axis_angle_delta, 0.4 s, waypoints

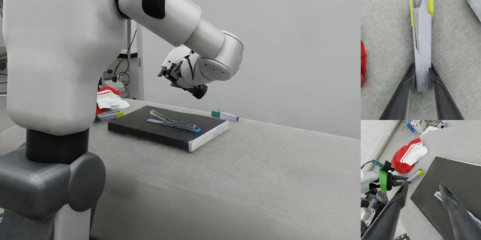R 324 -15 153, 56 77 -30, 51 -61 -60, 40. L 319 239 6, 52 -38 -76, -59 -81 0, 17. Camera -714 -664 424, 82 48 -30, 51 -86 0

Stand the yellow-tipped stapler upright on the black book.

right position: 0.4 1.8 0.2; rotation: 0.82 0.26 -0.51 12.8; gripper: 4.1
left position: 0.0 0.0 0.0; rotation: 0.56 0.80 0.22 0.4; gripper: 1.0
